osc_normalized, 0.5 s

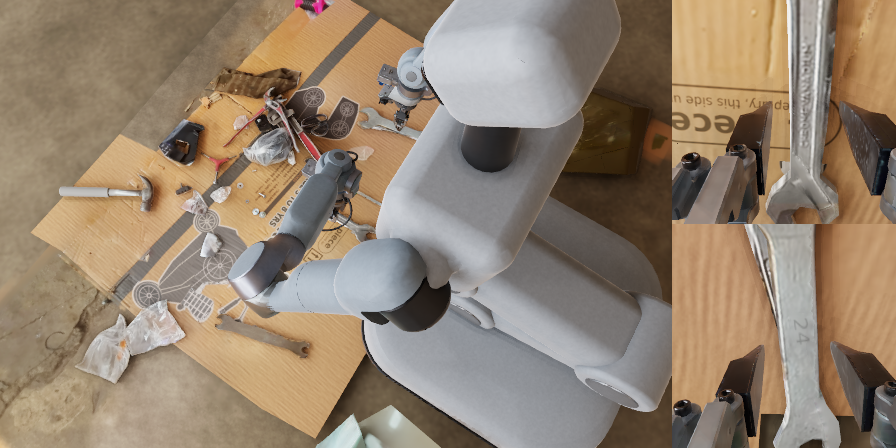R 230 -359 41, 0 -1 -100, 12 -99 1, 42. L 244 -18 23, -5 4 -100, 0 -100 -4, 39. Camera 16 368 1450, 15 -24 -96, -85 -53 0

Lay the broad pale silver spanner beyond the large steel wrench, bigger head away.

[0.000, 0.004, -0.001, 0.000, 0.000, 0.000, 0.16, 0.002, -0.004, 0.177, -0.001, 0.000, 0.000, 0.22]
